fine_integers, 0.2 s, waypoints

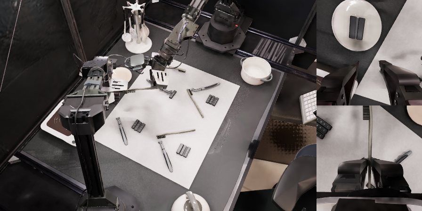R 108 -15 87, 26 19 -95, 59 -81 0, 3. L 235 104 45, 0 5 -100, -91 -42 -2, 37. Camera -244 589 989, 27 -49 -83, -88 -48 0
10828,-1473,8731,-28517,-9329,-4661,267,23469,10380,4481,-26126,16661,422,3663

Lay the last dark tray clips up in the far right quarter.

11575,870,7172,-28325,-9525,-4727,0,25456,8710,5095,-25363,17330,1107,3799
